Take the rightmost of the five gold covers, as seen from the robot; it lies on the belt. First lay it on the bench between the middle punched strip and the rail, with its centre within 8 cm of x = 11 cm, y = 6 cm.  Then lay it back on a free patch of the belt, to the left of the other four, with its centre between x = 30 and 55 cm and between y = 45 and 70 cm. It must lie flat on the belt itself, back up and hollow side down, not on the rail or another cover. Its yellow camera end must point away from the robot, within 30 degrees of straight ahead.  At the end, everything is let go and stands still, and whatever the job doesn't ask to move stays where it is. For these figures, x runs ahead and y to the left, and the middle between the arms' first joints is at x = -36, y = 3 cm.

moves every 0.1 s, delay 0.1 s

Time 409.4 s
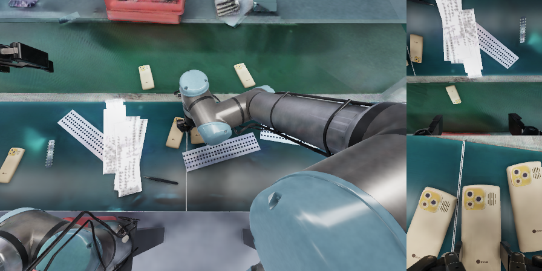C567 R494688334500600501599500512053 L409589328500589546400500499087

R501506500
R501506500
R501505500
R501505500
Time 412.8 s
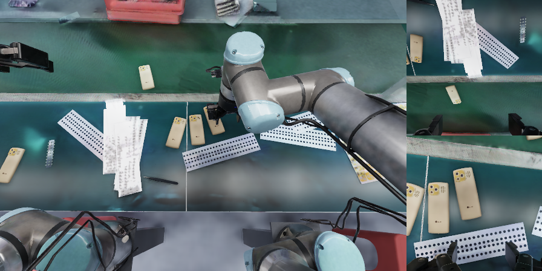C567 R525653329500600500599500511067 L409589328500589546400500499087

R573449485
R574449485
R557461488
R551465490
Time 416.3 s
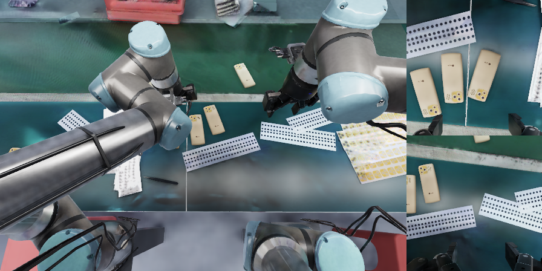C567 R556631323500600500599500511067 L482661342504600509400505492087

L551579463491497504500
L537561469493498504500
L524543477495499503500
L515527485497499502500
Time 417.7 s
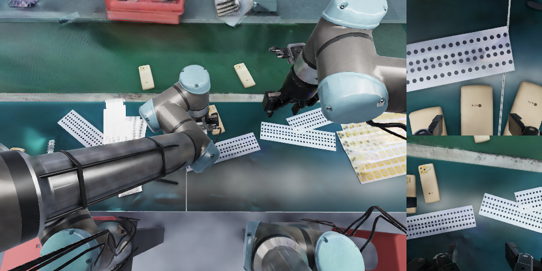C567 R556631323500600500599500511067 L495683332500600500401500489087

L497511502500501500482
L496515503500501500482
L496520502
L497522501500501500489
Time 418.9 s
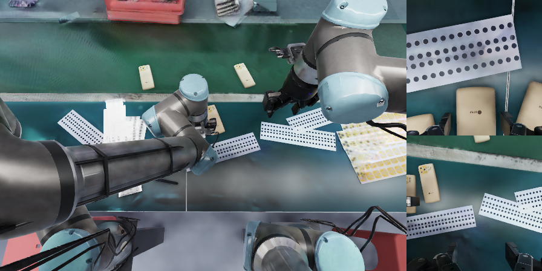C567 R556631323500600500599500511067 L494692332500600500401500490069

L499501500500500500460
L499501500500500500460
hold
L500500500500500500460
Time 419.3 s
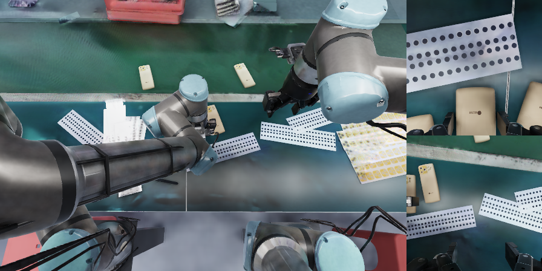C567 R556631323500600500599500511067 L494692332500600500401500490054

L500500500500500500460
L500500500500500500460
L500500500500500500460
hold
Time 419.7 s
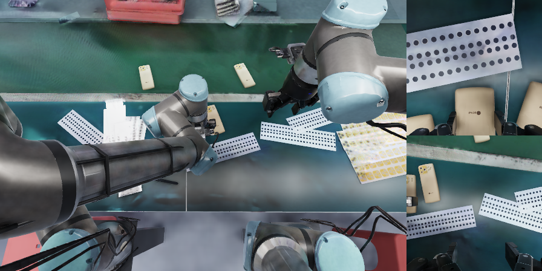C567 R556631323500600500599500511067 L494692332500600500401500490054

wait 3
L500493500
L500485500
L500468500
L501451501
L501449501
L501452501
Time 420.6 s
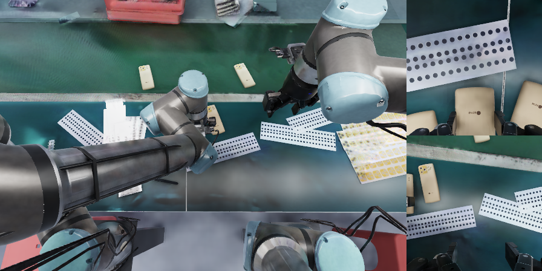C567 R556631323500600500599500511067 L494685332500600500401500490054

L500465501
L500477501
L500486501
L501492501
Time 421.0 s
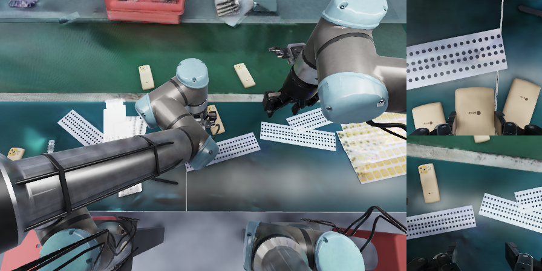C567 R556631323500600500599500511067 L494677332500600500401500490054

L501495501
L501497500
hold
hold
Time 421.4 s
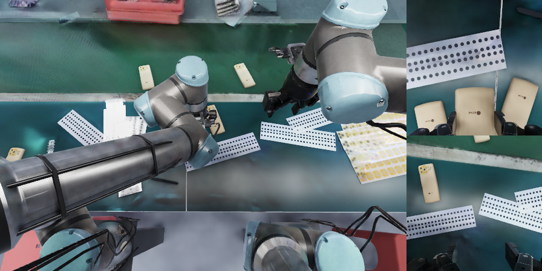C567 R556631323500600500599500511067 L494676332500600500401500490053

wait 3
L498501505
L493501518
L483501538499501500490
L470501563499502500490
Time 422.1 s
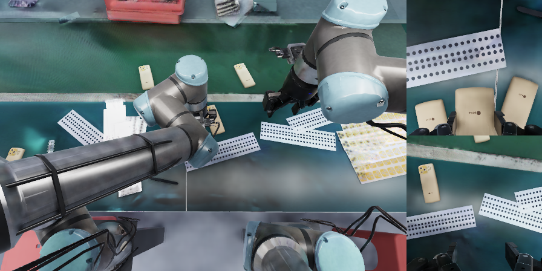C567 R556631323500600500599500511067 L494676334500600500401500490053

L452501587499504500490
L432503608500505500490
L441503588500504500490
L422505598500505501490
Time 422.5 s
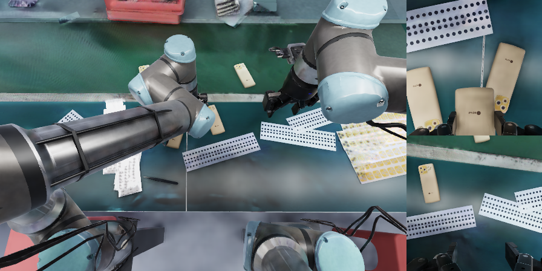C567 R556631323500600500599500511067 L482676356500600500400500493053

L401508604500505501490
L416507583500504501490
L392511590500505500490
L417509564500504500490
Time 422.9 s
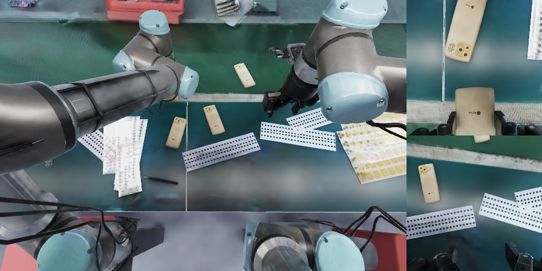C567 R556631323500600500599500511067 L465677376500600500400500496053

L393512570499504500490
L371515571499505500490
L392513557499504500490
L375515555500504500490
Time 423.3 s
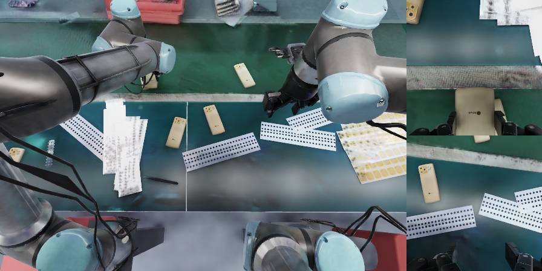C567 R556631323500600500599500511067 L437680395500600500400500500053

L407512537500503500490
L395514534500503500490
L391515529500503500490
L393515524499503500490
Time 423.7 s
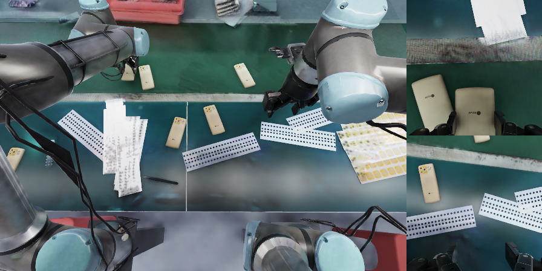C567 R556631323500600500599500511067 L412683405500600500400500503053

L410513518
L437510511
L462506506
L480504502
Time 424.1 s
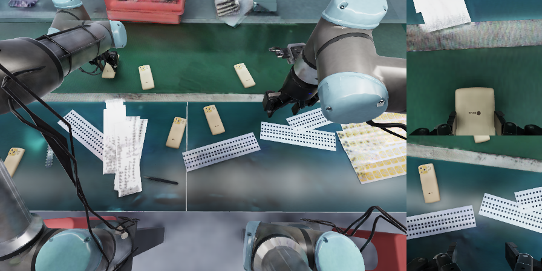C567 R556631323500600500599500511067 L392686410500600500400500505053

L490503501
L495502500
L497502500
L498501499
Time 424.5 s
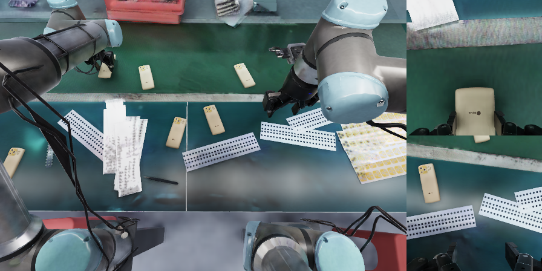C567 R556631323500600500599500511067 L390686410500600500400500505053

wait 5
L501503500
L501505500
L501507500
L501508501
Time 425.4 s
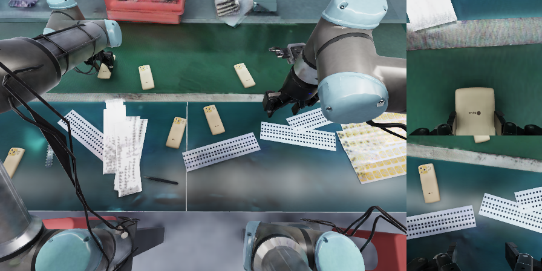C567 R556631323500600500599500511067 L390687410500600499400500505053

L501509500
L501507500
L500506500
L500506500
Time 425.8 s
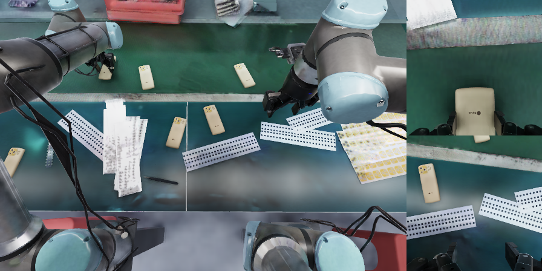C567 R556631323500600500599500511067 L390689410500600499400500505053

L500506501
L500506501
L500506501
L500505500
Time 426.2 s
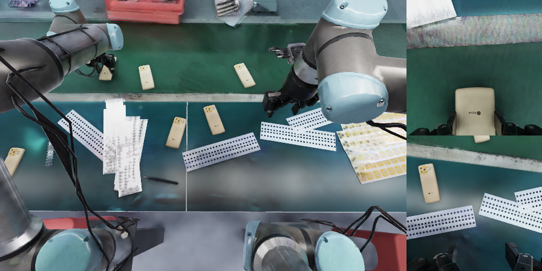C567 R556631323500600500599500511067 L390690410500600499400500505053

L500505500
L500505500
L500505500
L500505500
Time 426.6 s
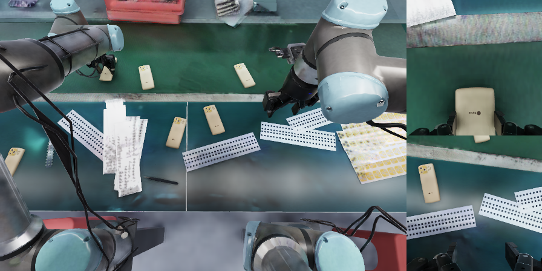C567 R556631323500600500599500511067 L390691410500600499400500505053

L500505500
L500505500
L500505500
L500505500
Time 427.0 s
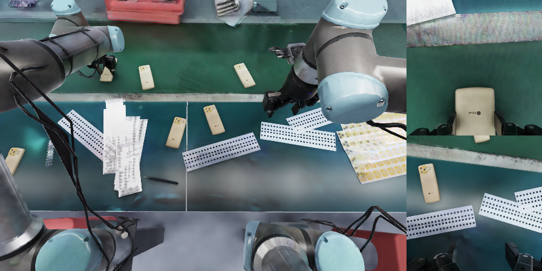C567 R556631323500600500599500511067 L390692410500600499400500505053

L500504500
L500503500
hold
hold
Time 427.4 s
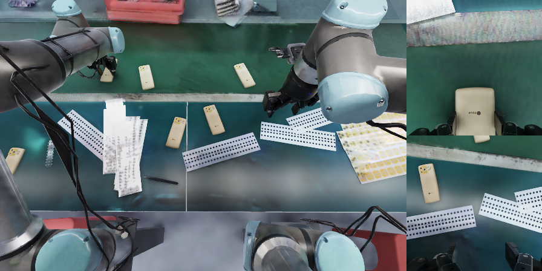C567 R556631323500600500599500511067 L390693410500600499400500505053

hold
L500501500500501500514
L500500500500501500514
L500499500500501500514
L500499500500500500514
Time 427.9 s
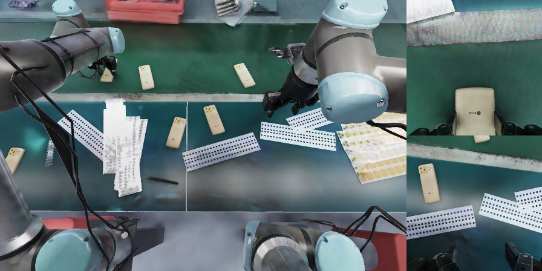C567 R556631323500600500599500511067 L390693410500600500400500506053

L500488500500500500514
L500478500
L500460498
L500443497
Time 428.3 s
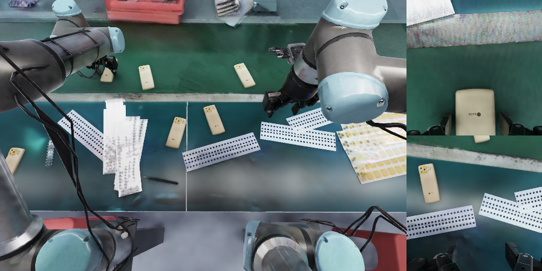C567 R556631323500600500599500511067 L390691409500600499400500506067

L500430490
L499420483
L499421478
L499425474
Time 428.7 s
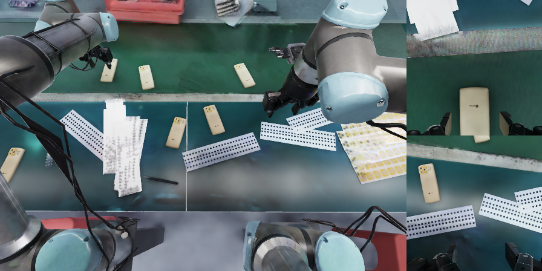C567 R556631323500600500599500511067 L390677407500600499400500506067

L499438476
L499452479
L499467485
L499479491
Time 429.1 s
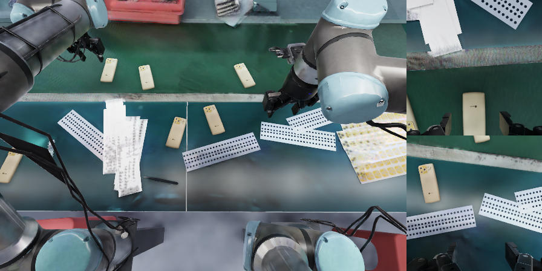C567 R556631323500600500599500511067 L389662402500600499400500506067

L499488495
L499493497
L499495499
L500496499
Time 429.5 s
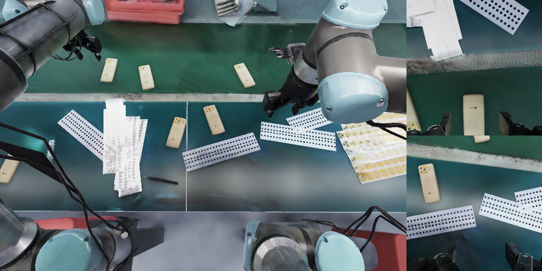C567 R556631323500600500599500511067 L389659400500600499400500506067

L500497500
L500498500
hold
hold
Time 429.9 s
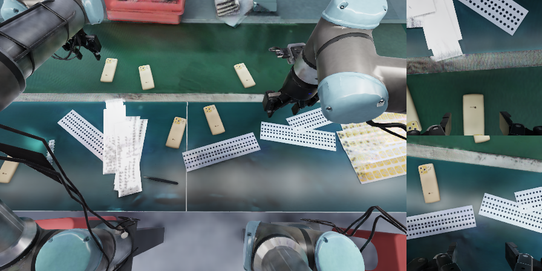C567 R556631323500600500599500511067 L389658400500600499400500506067

hold
hold
hold
hold
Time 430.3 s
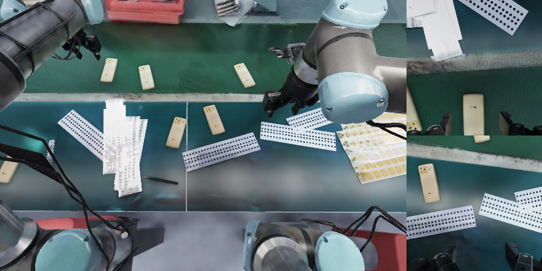C567 R556631323500600500599500511067 L389658400500600500400500506067

hold
hold
hold
hold
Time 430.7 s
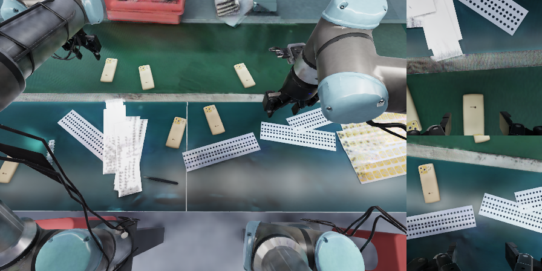C567 R556631323500600500599500511067 L389658400500600500400500506067

hold
hold
hold
hold
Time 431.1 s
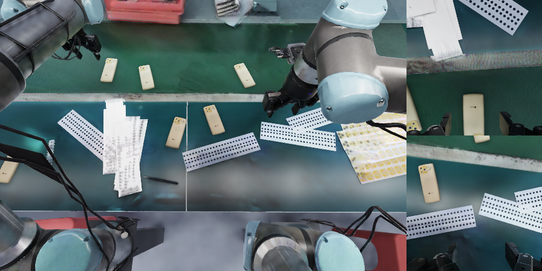C567 R556631323500600500599500511067 L389658400500600500400500506067

done
